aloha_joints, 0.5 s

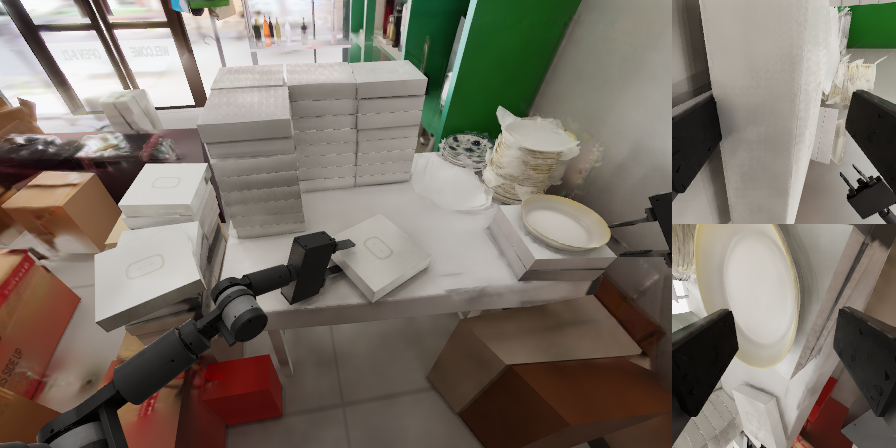R joints 147 -58 96 80 40 -106 -113, 563 -602 171, 59 21 -78, -73 -27 -62, 55. L joints -105 -99 139 -81 -7 30 -89, 619 -20 52, 59 -72 -37, 24 -28 93, 70. Torso joints 503. Base. Head 0 44. Camera 146 -2 614, 72 0 -69, 0 -100 0
[-1.838, -1.732, 2.420, -1.414, -0.115, 0.517, -1.562, 0.81, 2.559, -1.021, 1.671, 1.396, 0.703, -1.846, -1.977, 0.64, 0.503, 0.000, 0.000, 0.000, 0.000, 0.766]

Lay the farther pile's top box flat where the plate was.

[-1.789, -1.651, 2.441, -1.541, -0.101, 0.548, -1.591, 0.80, 2.559, -1.021, 1.671, 1.396, 0.703, -1.846, -1.977, 0.65, 0.503, 0.000, 0.000, 0.001, 0.000, 0.763]
